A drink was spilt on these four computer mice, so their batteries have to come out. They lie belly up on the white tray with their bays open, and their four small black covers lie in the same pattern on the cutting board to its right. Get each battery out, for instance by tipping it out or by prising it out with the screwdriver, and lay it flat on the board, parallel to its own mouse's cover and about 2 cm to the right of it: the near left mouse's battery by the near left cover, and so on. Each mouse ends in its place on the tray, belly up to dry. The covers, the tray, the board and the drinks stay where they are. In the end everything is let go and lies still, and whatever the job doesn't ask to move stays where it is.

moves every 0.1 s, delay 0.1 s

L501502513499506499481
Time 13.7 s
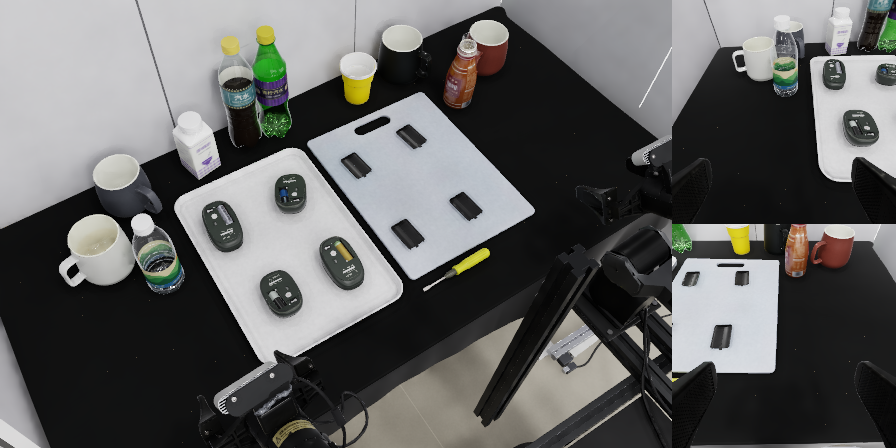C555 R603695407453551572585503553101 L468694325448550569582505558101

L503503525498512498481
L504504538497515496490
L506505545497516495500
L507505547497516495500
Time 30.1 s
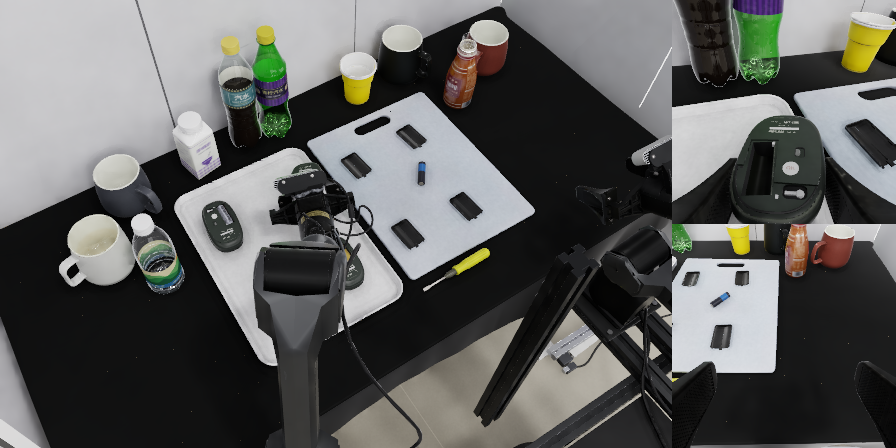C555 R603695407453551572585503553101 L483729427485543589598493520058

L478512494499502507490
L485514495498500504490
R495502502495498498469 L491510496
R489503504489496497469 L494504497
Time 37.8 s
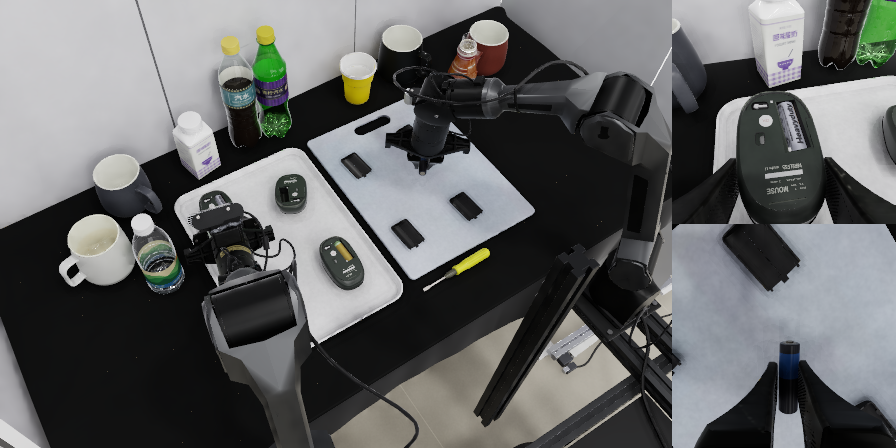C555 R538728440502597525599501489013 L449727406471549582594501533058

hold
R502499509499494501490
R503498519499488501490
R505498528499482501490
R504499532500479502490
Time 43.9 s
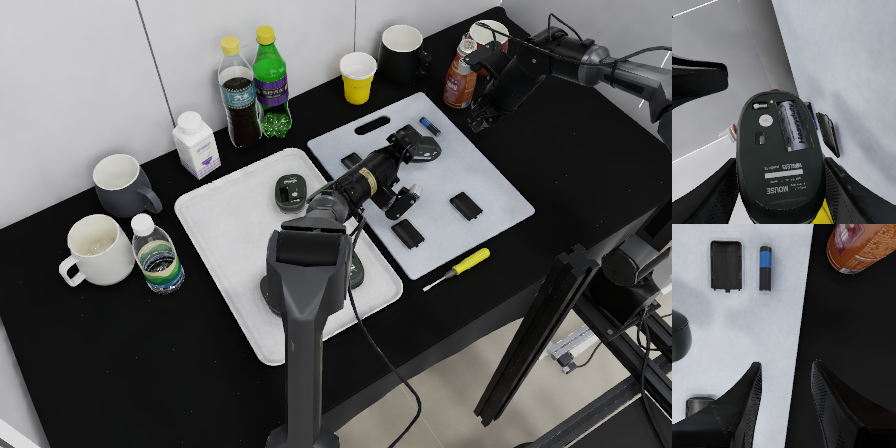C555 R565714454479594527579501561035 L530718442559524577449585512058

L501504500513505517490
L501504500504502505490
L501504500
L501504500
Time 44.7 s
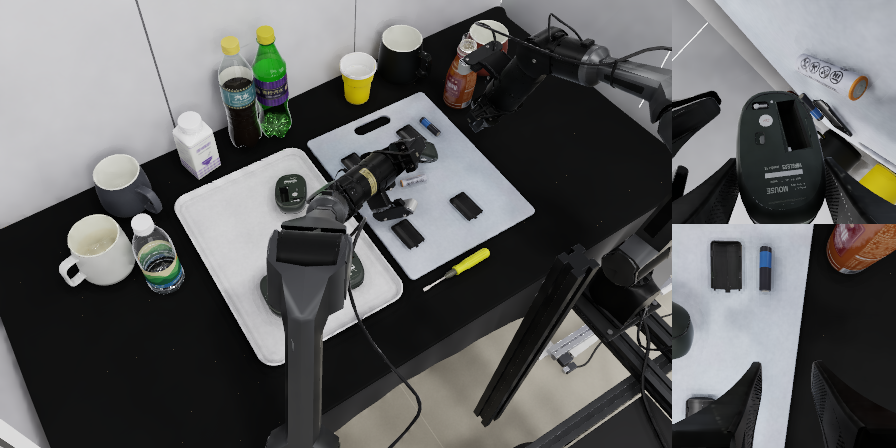C555 R565714454479594527579501561035 L531718442559524577433568530058

L500502500
hold
hold
hold
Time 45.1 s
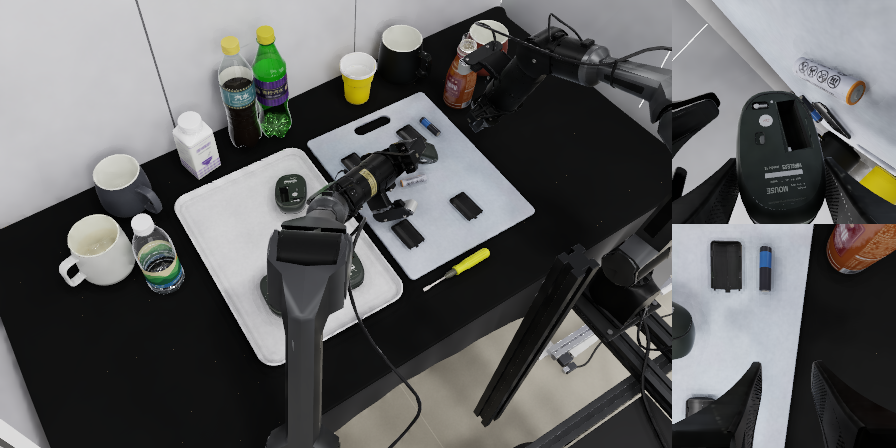C555 R565714454479594527579501561035 L531719442560524577434568530058

L500500500486495483490
L500500500472490466490
L500500500462487453490
L500501500459486449490
L500501500459485448490
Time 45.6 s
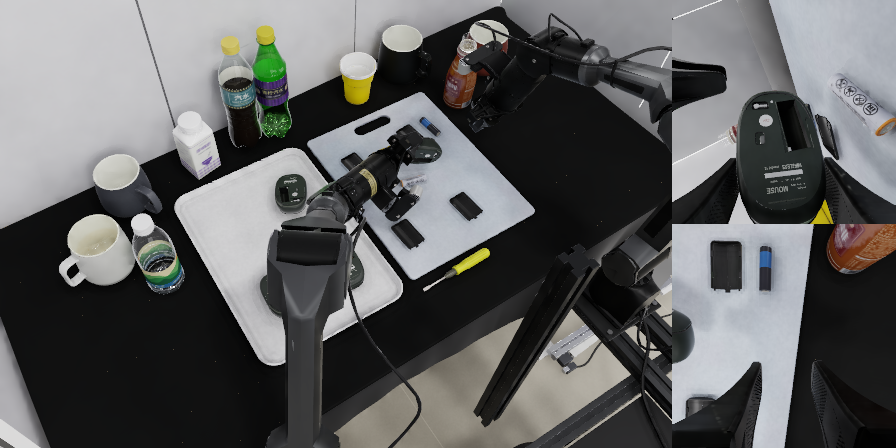C555 R565714454479594527579501561035 L531718442559524577462593500058

L499500500459485448490
L499500500458485447490
L500501499458485447490
L500501499458486447490
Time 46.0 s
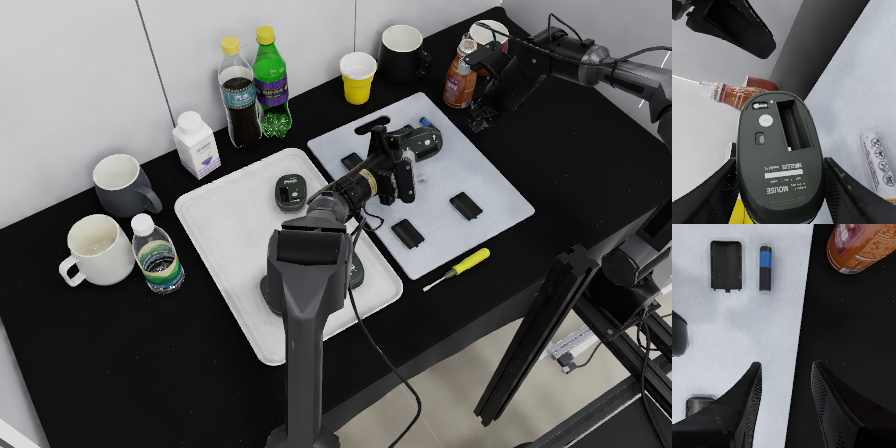C555 R565714454479594527579501561035 L531718443559525577522587456058

L500501499458486447490
L486499493470485461490
L472497487481484476490
L467496486490486488490
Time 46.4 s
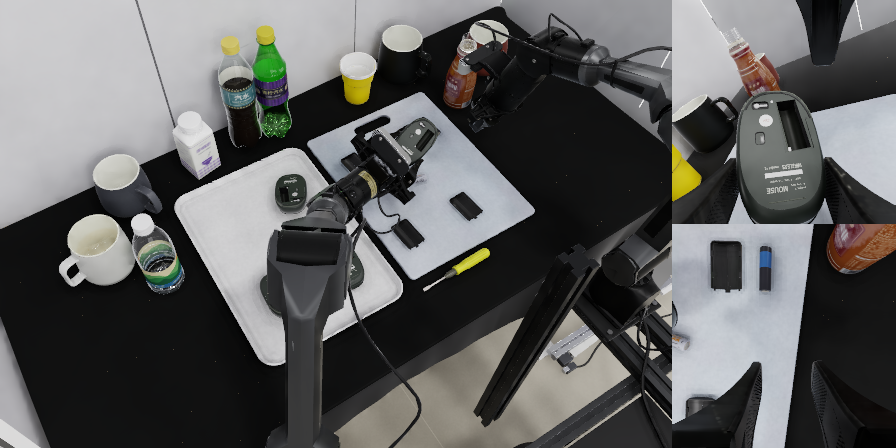C555 R565714454479594527579501561035 L530719441558525577566540437058

L461492487494485492490
L457493486495483493490
L461495486496485495490
L460497485496485496490
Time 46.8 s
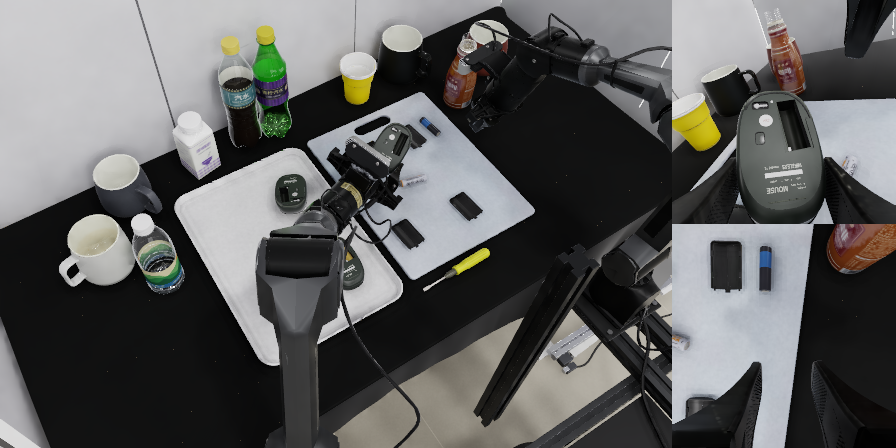C555 R565714454479594527579501561035 L518718437547526584580527447058

L458499484495484496490
L462500485496485496490
L460501485496484496490
L457503484495483496490
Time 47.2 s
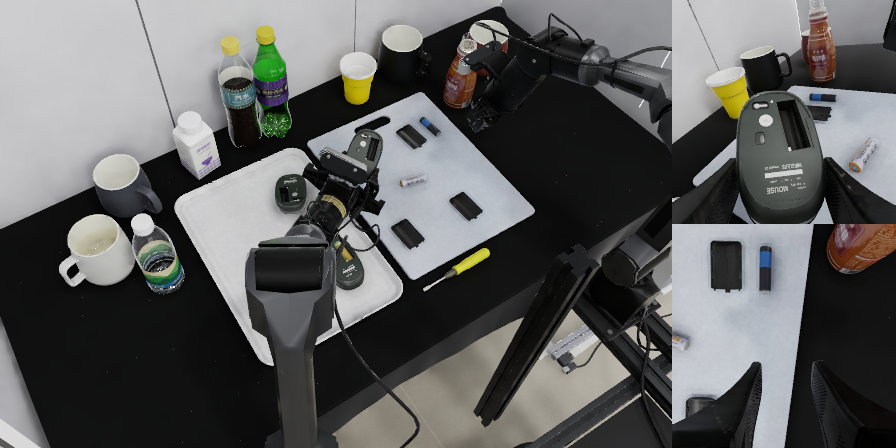C555 R565714454479594527579501561035 L507717432534528590589520460058

L462503485496485497490
L460503484496484497490
L458505482495483497490
L462504483496485497490
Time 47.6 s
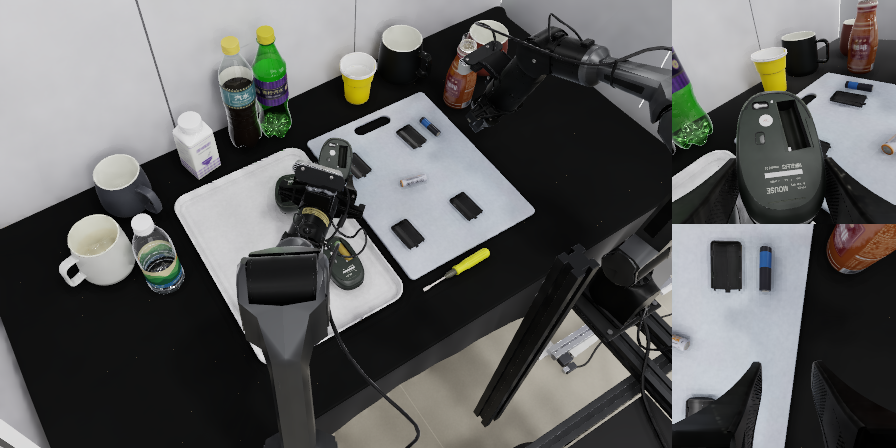C555 R565714454479594527579501561035 L495718427519530593596514476058

L461505483496484497490
L459506481496483497490
L463506483496485497490
L462507482496485497490
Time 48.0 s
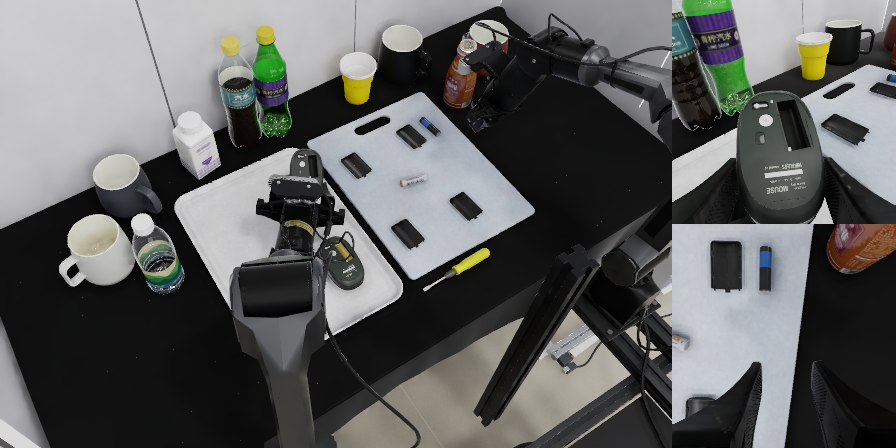C555 R565714454479594527579501561035 L483720422504533594599509493058

L460507481496484497490
L464507482496485498490
L463508481496484497490
L461509480496483497490
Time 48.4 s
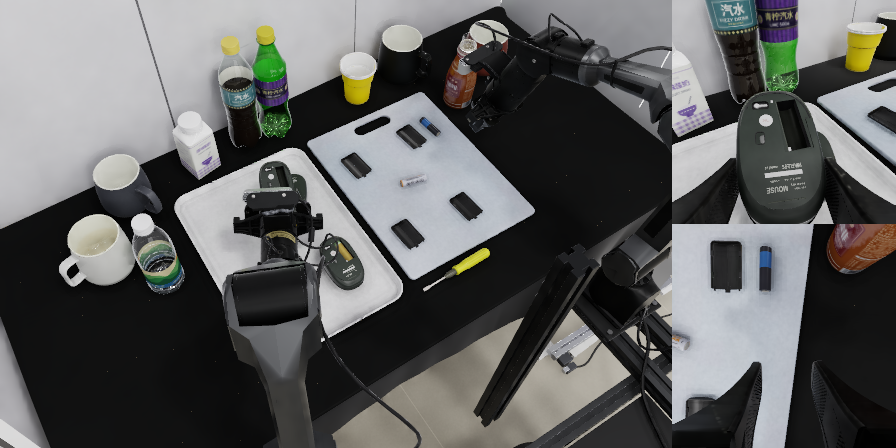C555 R565714454479594527579501561035 L471722417489536593599505510058

L466509482496485497490
L465512482495485497490
L464516481494484496490
L472515483495487497490
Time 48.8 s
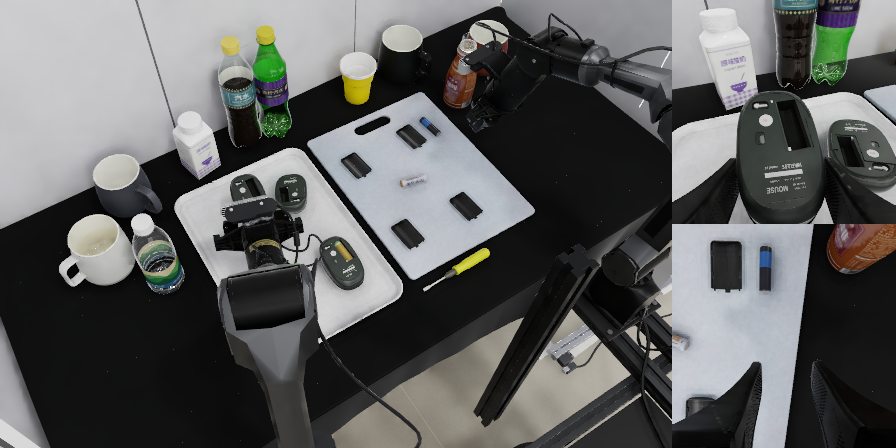C555 R565714454479594527579501561035 L460724412474540588596501528058

L478520486494489497490
L482525488493491497490
L486525490492494498490
L490523492493496499490
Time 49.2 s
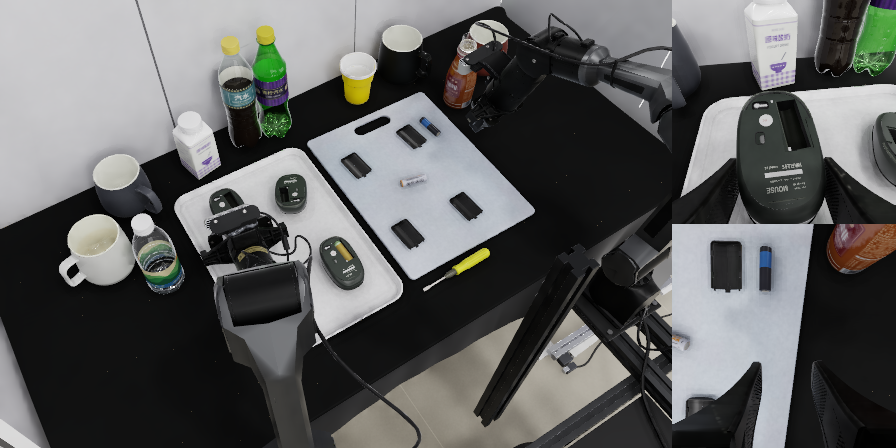C555 R565714454479594527579501561035 L453729408464545582592499540058

L494515494495498499490
L496509496497500500490
R496502498500495499500 L497504498
R493503495499490498500 L498504498
